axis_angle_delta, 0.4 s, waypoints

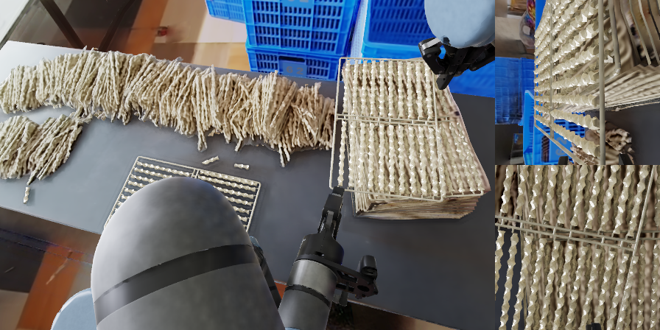R 478 -202 331, 0 -1 -100, 23 -97 1, 0. L 316 -74 147, 94 -17 -29, -31 -5 -95, 36. Camera 72 -6 761, 42 19 -89, 21 -97 -11

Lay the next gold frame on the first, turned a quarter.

right position: 0.0 0.1 0.1; rotation: 0.43 -0.10 0.90 0.5
left position: 0.4 -1.1 -1.6; rotation: 0.10 -0.65 -0.76 8.7; gripper: 3.6
